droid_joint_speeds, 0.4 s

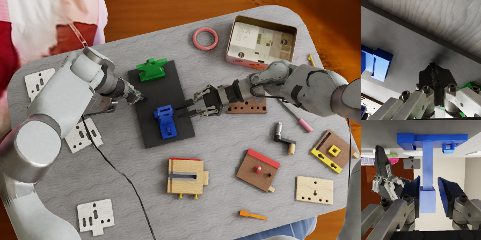R joints -168 -56 79 56 -92 -41 56, 513 -45 102, 0 97 -26, -100 0 0, 24. L joints 153 77 -70 -49 86 -22 -42, 603 42 52, 1 -48 -88, 87 44 -23, 0. Camera 106 63 1254, 31 -9 -95, -26 -97 0

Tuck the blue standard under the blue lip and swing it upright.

[0.00, 0.00, 0.00, 0.00, 0.00, 0.00, 0.00, 0.75, -0.02, 0.01, -0.01, -0.01, 0.00, -0.02, -0.01, 0.99]
